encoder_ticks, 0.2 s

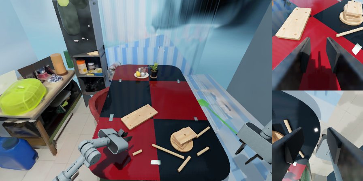R joints 145 -79 -58 -87 -11 128 30, 501 -538 178, -2 7 -100, -93 -37 -1, 44. L joints -114 -92 130 -98 -5 53 3, 642 54 139, 58 -54 -61, -69 -72 -1, 30. Base. Head 0 36. Camera 166 1 836, 81 0 -59, 1 -100 0
3703,1148,1386,1057,1921,3504,2394,44,747,999,3531,927,1990,2655,2084,30,0,0,2048,2048,2459

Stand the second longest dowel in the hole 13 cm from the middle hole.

3703,1148,1386,1057,1921,3504,2394,44,747,999,3531,927,1990,2655,2084,31,9,-5,2055,2048,2459
